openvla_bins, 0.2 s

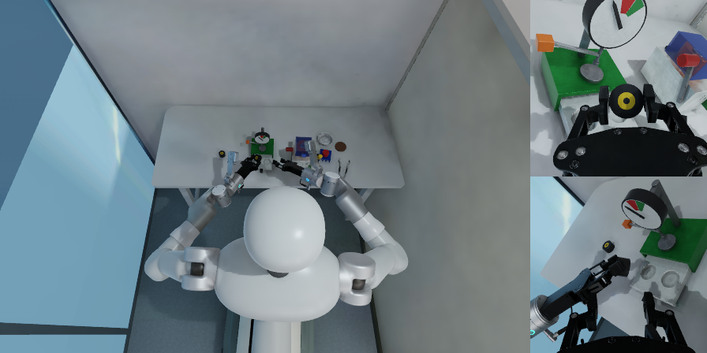R 65 -63 1315, -73 -37 58, 66 -17 73, 45. L -43 -85 1392, 53 -66 52, 80 20 -57, 31. Camera 1303, 0 -47 -89

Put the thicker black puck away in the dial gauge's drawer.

133 131 129 149 145 116 166 128 128 139 112 106 142 72
